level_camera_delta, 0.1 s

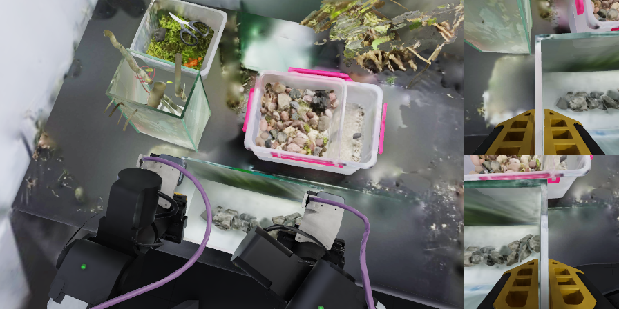R 92 681 55, 19 84 51, 96 -5 -28, 5. L -144 684 117, 18 84 51, 96 -4 -28, 5. Camera 863, -6 96 27, 100 6 0

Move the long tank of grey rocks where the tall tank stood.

R543479516516499511495 L564457529520495493495
